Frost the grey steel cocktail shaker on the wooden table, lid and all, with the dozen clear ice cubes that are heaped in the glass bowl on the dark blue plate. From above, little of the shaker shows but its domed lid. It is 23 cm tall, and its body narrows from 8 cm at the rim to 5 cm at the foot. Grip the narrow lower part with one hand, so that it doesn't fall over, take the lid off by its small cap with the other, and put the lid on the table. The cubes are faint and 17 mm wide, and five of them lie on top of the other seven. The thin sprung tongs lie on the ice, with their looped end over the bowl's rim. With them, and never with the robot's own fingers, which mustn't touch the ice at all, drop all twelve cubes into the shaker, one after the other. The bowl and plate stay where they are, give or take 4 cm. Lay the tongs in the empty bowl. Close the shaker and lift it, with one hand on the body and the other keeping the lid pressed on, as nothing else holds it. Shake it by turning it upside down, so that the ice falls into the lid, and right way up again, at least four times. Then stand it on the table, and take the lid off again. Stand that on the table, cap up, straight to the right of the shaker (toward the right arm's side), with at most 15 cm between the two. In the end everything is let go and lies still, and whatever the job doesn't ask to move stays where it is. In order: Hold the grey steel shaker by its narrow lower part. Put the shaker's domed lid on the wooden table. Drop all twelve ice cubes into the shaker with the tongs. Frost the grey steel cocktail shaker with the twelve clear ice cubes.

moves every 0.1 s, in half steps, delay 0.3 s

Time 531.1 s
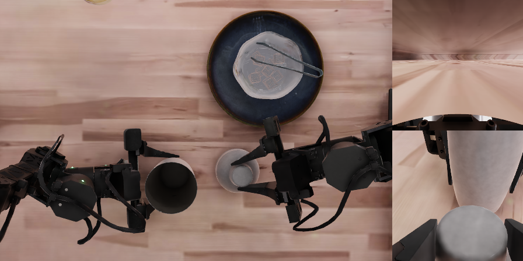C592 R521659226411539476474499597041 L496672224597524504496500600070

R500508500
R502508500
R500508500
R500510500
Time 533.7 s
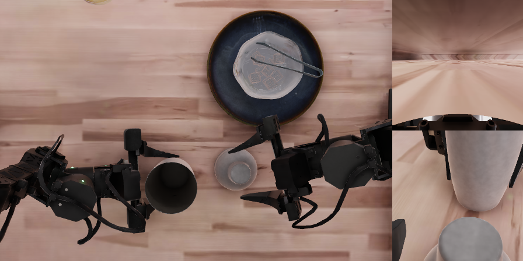C592 R521660226411540476474500597079 L496672224597524504496500600070

R500480500
R498492500
hold
hold
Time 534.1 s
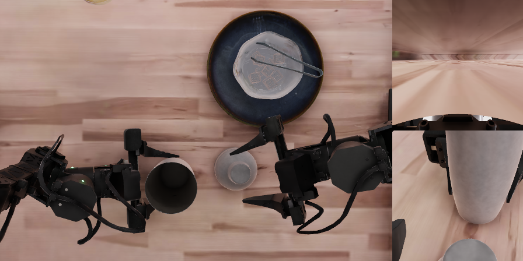C592 R521654226411540476474500597079 L496672224597524504496500600070

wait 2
R498498502
R499496510502502500500
R497492523502504498500
R499490535503506495500
R500486544503508495500
R504482554505508495500
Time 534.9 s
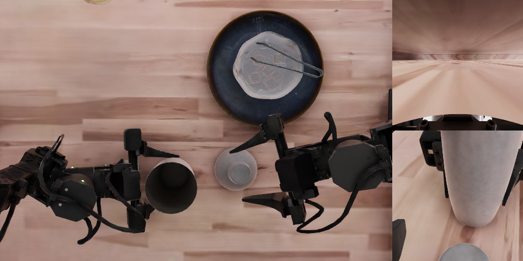C592 R520653227411540477475500597079 L496672224597524504496500600070

R507480562505510493500
R512478569505512493500
R520476572505512491500
R529474575503512492500
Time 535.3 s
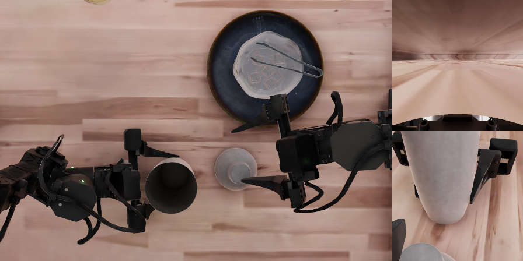C592 R521650237411543483481498598079 L496672224597524504496500600070

R539472575503514492500
R547470572503514492500
R556470569501516492500
R563472560501516492500
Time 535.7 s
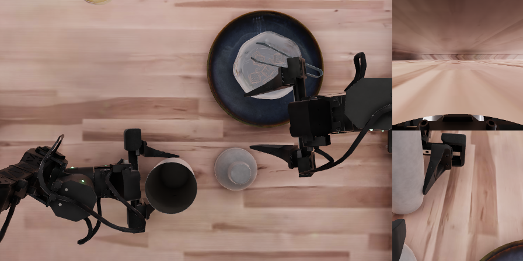C592 R525645252413548492490497599079 L496672224597524504496500600070

R568472553499516492500
R573476542499514492500
R573476534499514494500
R574478522497514494500
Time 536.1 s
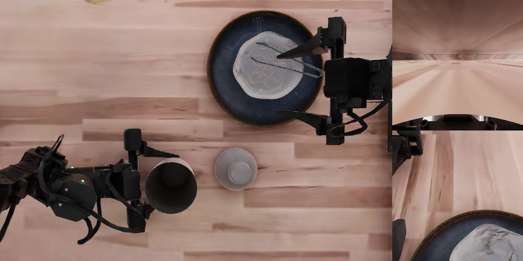C592 R536638265415553502501497600079 L496672224597524504496500600070

R572482512497514494500
R567486503497514496500
R562488497497512496500
R555490492498510498500
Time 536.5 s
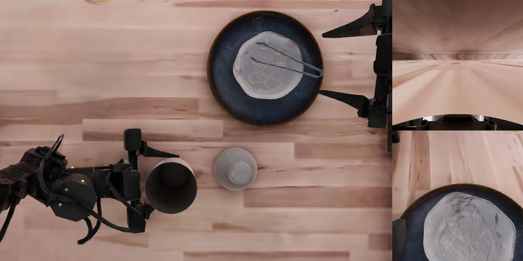C592 R551634271418557510511498599079 L496672224597524504496500600070

R547492489498510498500
R537494487498508498500
R529496488498508500500
R521498489
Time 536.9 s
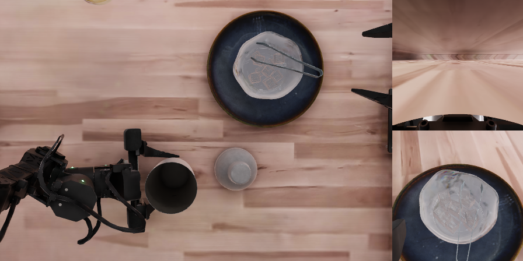C592 R563631271420558516519499598079 L496672224597524504496500600070

R513498492
R506500497
hold
hold
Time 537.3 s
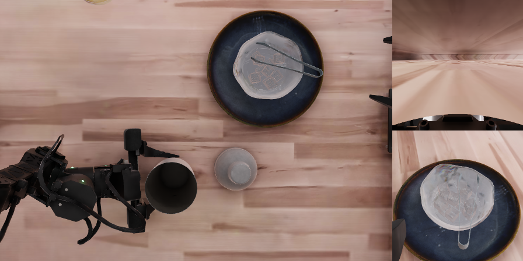C592 R568629269420557520524499597079 L496672224597524504496500600070

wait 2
R498502502
R491508509500502498500
R480514519
R472522528500504498500
R464528533
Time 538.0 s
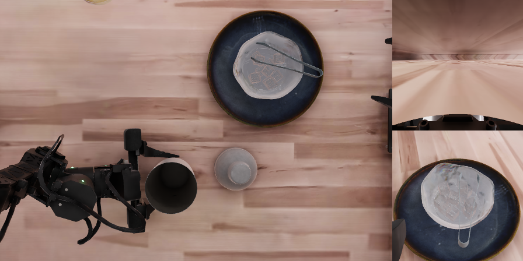C592 R569629268420557520523499597079 L496672224597524504496500600070

R458536530502504500500
R454540529502506500500
R450544521502508500500
R452544517500508502500
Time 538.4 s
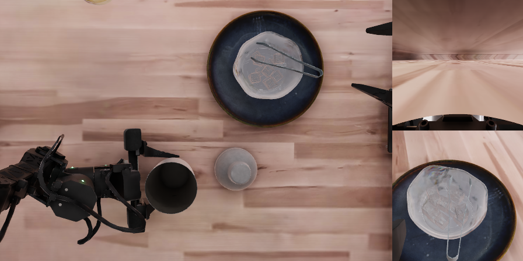C592 R562634274421558521525498597079 L496672224597524504496500600070

R454544506501506504500
R460542502501506504500
R465540497501506504500
R473534494501506506500
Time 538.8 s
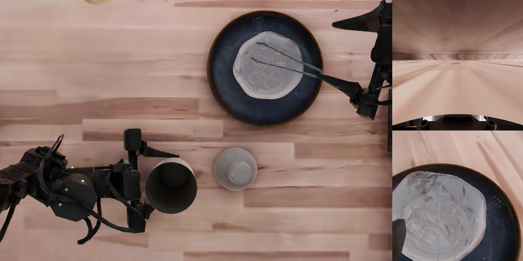C592 R553643278422557525529498596079 L496672224597524504496500600070

R481526493501504506500
R487520494499504504500
R494512497
R498506498
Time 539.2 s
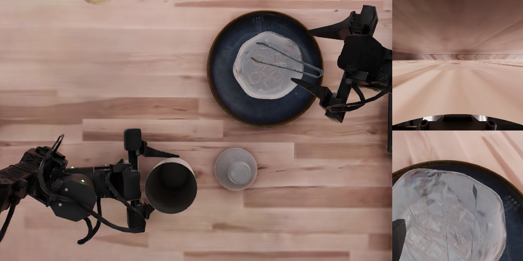C592 R546652277422556528532498595079 L496672224597524504496500600070

hold
hold
hold
hold
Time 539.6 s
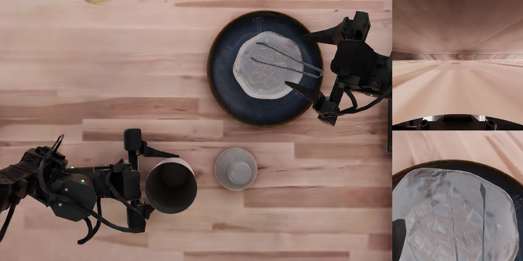C592 R545654276422555528534500594079 L496672224597524504496500600070

R498506500500500500463
R498514500500500500463
R500516500500500500475
R500514500500500500494
R500512500
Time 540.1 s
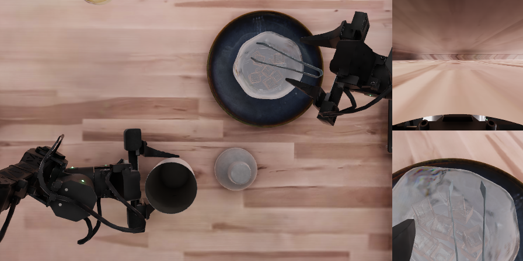C592 R545654276422556528534500594068 L496672224597524504496500600070

R500512500
R498510500
R498510500
R500508500
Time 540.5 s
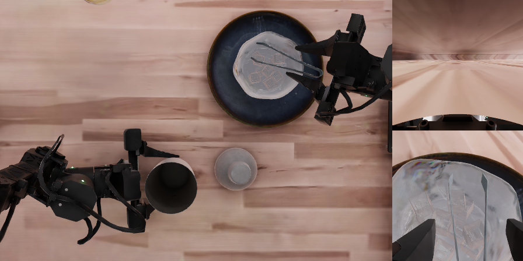C592 R545657276422555528534500594043 L496672224597524504496500600070

R500508500
R500508502
R500508500
R500508500
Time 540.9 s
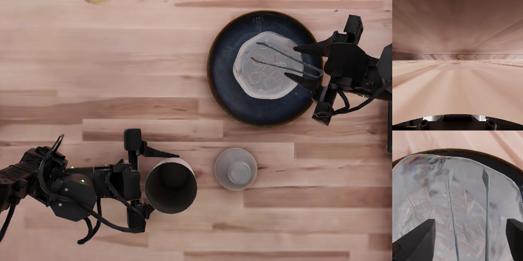C592 R545659276422556528534499594043 L496672224597524504496500600070

R500510500
R500508500
R498508500
R498508500
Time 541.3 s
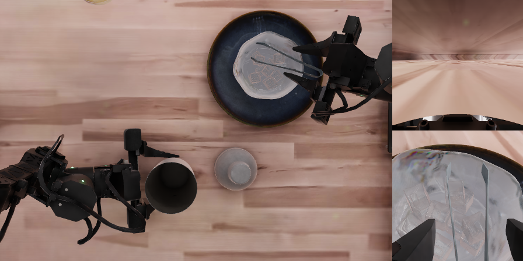C592 R545661277422556529534499594043 L496672224597524504496500600070

R500508500
R500506500
hold
hold
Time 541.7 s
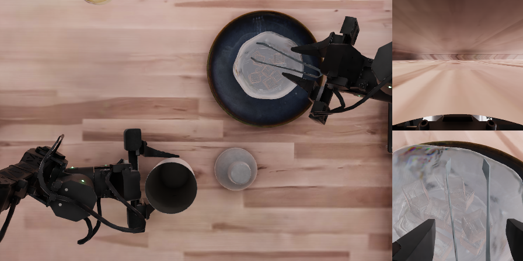C592 R545662277422556529534499594043 L496672224597524504496500600070

hold
hold
R500498500500500500480
R500500498500500500480
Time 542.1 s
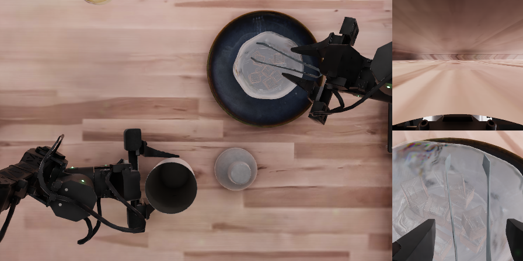C592 R545663277422556529534499594043 L496672224597524504496500600070

R500500500500500500488
hold
hold
hold
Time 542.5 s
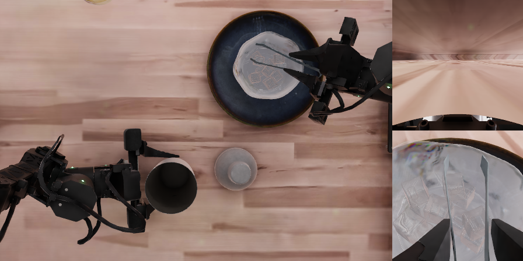C592 R544663276422556528534500594024 L496672224597524504496500600070

R500488498
R500476498
R502470500
R500470502
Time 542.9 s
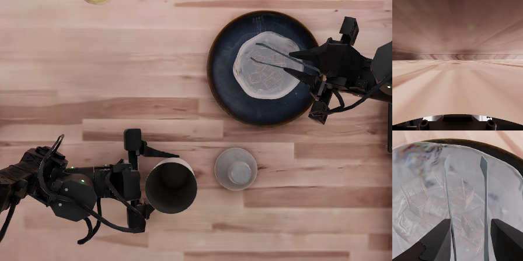C592 R545663277422556529534500594024 L496672224597524504496500600070

R500476502
R500476500
R500472500
R500470502
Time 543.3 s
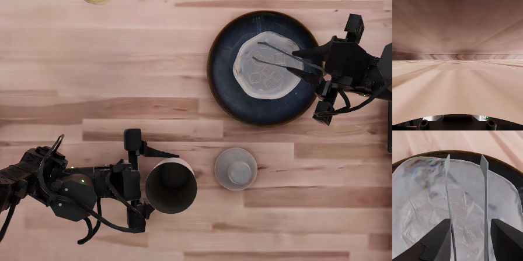C592 R545657276422556528534499594024 L496672224597524504496500600070

R502470502
R502476500
R500488500
hold
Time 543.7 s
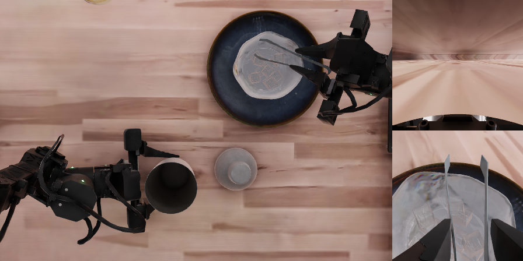C592 R545652276422556528534499594024 L496672224597524504496500600070

hold
hold
hold
R502500502500494486500
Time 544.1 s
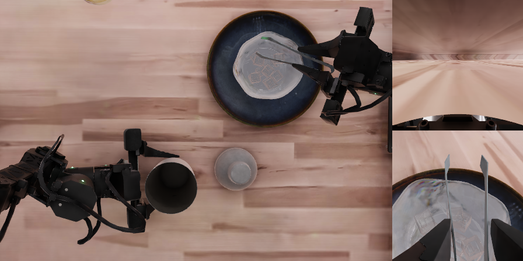C592 R545650276422556528534499594024 L496672224597524504496500600070

R505498503498488472500
R507494505497486466500
R506496503497484466500
R506498503497484466500
R506498503497484466500
R508496503495486466500
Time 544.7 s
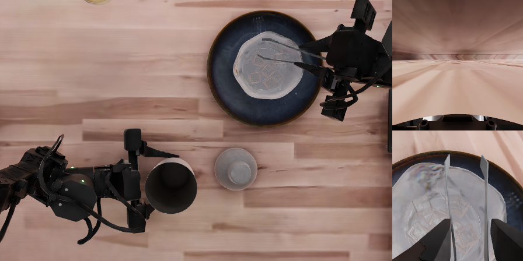C592 R546649277431569522526495596024 L496672224597524504496500600070

R509496505495486466500
R507496505497484466500
R509498505497484464500
R509496505497484466500
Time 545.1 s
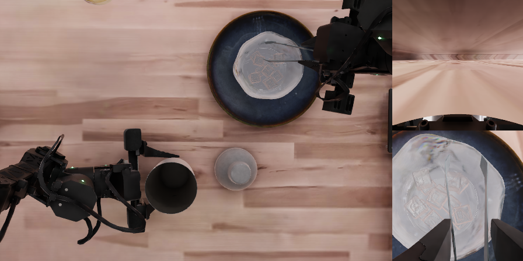C592 R547649278448584513514493599024 L496672224597524504496500600070

R509496505497486466500
R509496505497486466500
R509494505495486466500
R509494505497484464500
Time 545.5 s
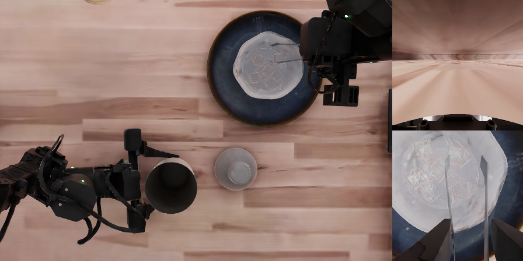C592 R549648279468595506502494600024 L496672224597524504496500600070

R507494505497484466500
R505498503499490480500
R502500502499498494500
hold
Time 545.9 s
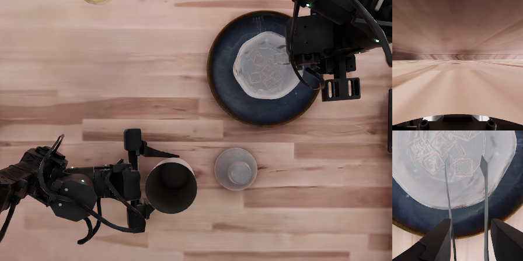C592 R550647279491600501490498599024 L496672224597524504496500600070

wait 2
R500516502
R501544504498500500500
R502552502
R502532500
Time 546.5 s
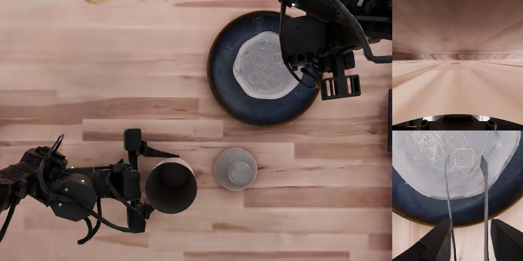C592 R551647280497600501487499599024 L496672224597524504496500600070

R498508500
hold
hold
hold
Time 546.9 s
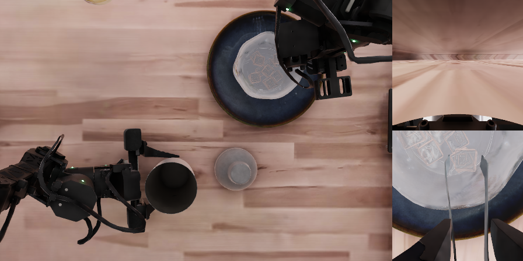C592 R551654280497600500487499599024 L496672224597524504496500600070

R500498500498500500493
R500500500498500500493
hold
hold
hold
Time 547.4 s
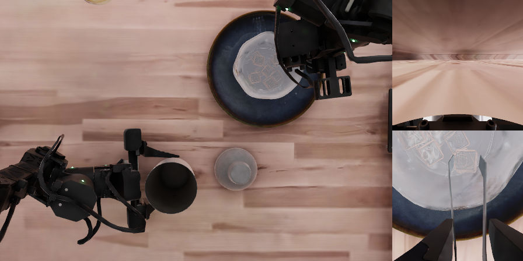C592 R551654280496600500487500599021 L496672224597524504496500600070

hold
R500488500
R500474500
R502468500
R500470500
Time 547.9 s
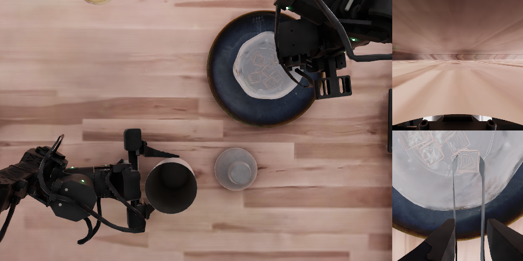C592 R551654280496600499487500599020 L496672224597524504496500600070

R500470500
R498468500502500500500
R500468500
R500470500
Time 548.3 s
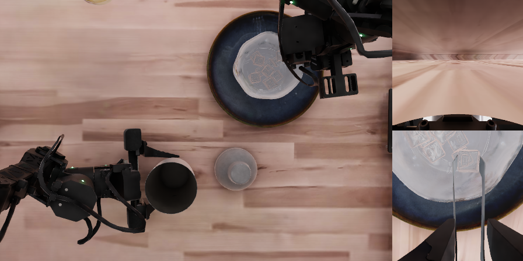C592 R551648280497600499487501599020 L496672224597524504496500600070

R498468500
R498468500502498500500
R500482500
R500494500
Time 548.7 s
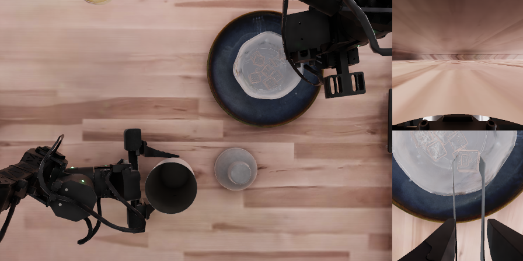C592 R551642280497600499487500599020 L496672224597524504496500600070

hold
hold
hold
hold
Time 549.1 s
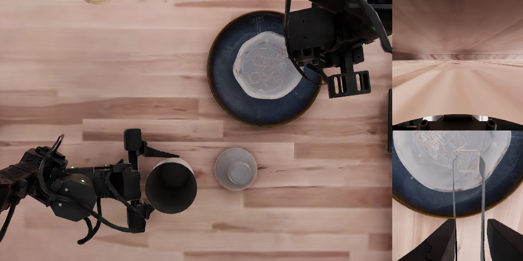C592 R550639280497600500486499599020 L496672224597524504496500600070

R485496494499498504500
R442484472500490514500
R390468439500482526500
R353452400497474537500
R343442361491468540500
R355436329485464540500
R384438322483466535500
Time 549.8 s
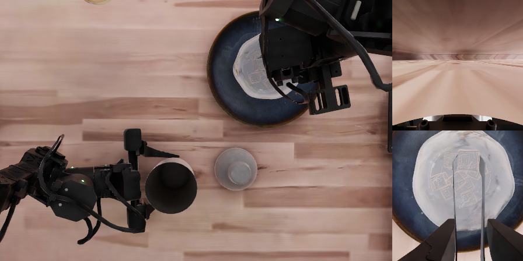C592 R536635272485599500477497597020 L496672224597524504496500600070

R419446344484472529500
R457466397488482518500
R484486456495492507500
R497496490
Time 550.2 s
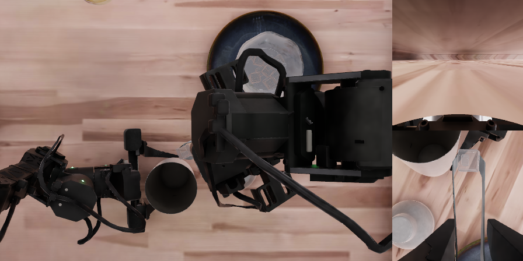C592 R509624239462591485456497590020 L496672224597524504496500600070

hold
hold
hold
R500500500500500500504
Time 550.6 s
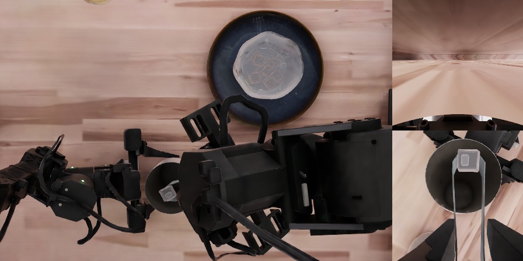C592 R505621230459589479451498587020 L496672224597524504496500600070

hold
hold
hold
hold
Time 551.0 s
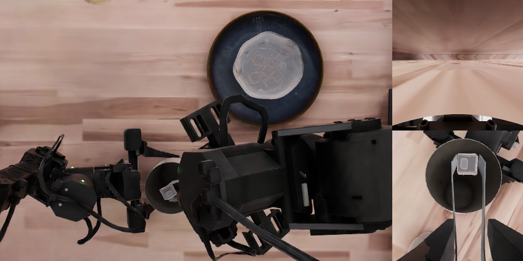C592 R505621230459589479451498587021 L496672224597524504496500600070

hold
hold
hold
R512516531503508492500
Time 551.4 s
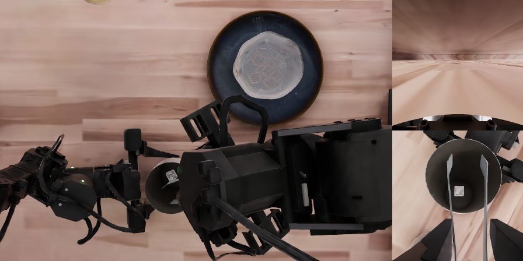C592 R505621230459589479451498587023 L496672224597524504496500600070

R549556604514522468500
R603590675524538440500
R649594697526542424500
R662574661518536425500
R621540598509524448500
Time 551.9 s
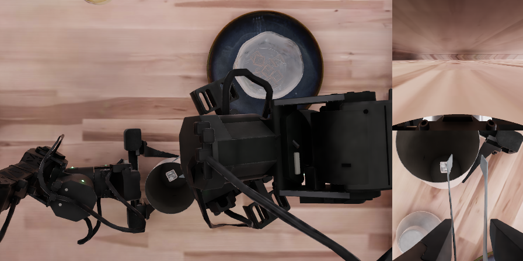C592 R511627243469594488460499592023 L496672224597524504496500600070

R556514537503510477500
R511504507
hold
hold
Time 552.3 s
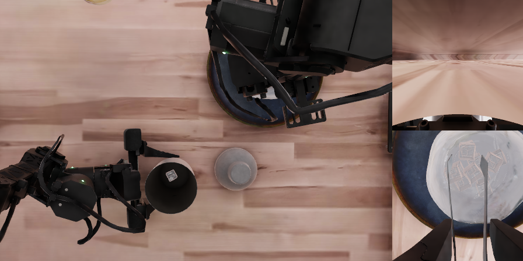C592 R538639271511599501481501598023 L496672224597524504496500600070

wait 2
R498516500
R494554501
R494584501
R498574500
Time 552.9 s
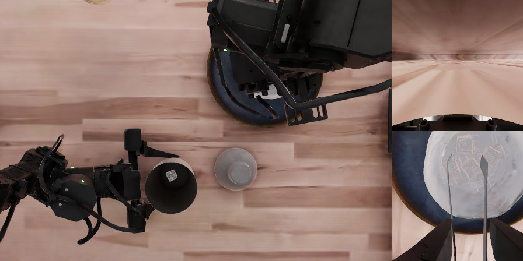C592 R538640271511599501481501598023 L496672224597524504496500600070

R500534500
R500508500
hold
hold
